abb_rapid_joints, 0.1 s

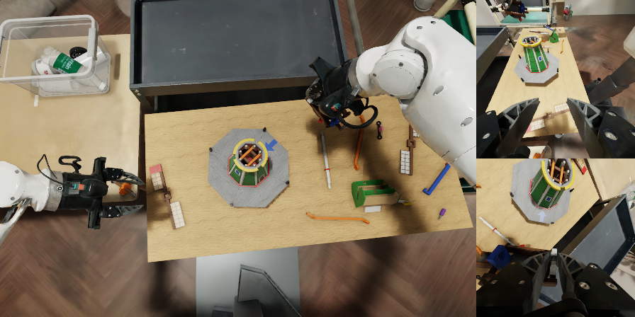R joints 23 -61 -40 -58 28 -31 55, 596 -167 272, 21 30 -93, 60 71 36, 10. L joints -31 -19 51 -88 -56 -9 -69, 388 252 224, -2 -70 -71, -100 2 0, 45. Camera 308 22 861, 24 -1 -97, -4 -100 0
T_ROB_R: MoveAbsJ [23.4,-61.0,-40.4,-58.5,27.6,-31.4,55.1], vmax, fine, tool0;
T_ROB_R: g_MoveTo 9.7;
T_ROB_L: MoveAbsJ [-31.1,-18.9,51.2,-87.5,-56.4,-8.5,-69.0], vmax, fine, tool0;
T_ROB_L: g_MoveTo 44.6;

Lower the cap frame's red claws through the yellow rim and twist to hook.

T_ROB_R: MoveAbsJ [23.8,-58.3,-37.4,-61.1,34.5,-25.6,57.5], vmax, fine, tool0;
T_ROB_R: g_MoveTo 0.0;
T_ROB_L: g_MoveTo 44.9;
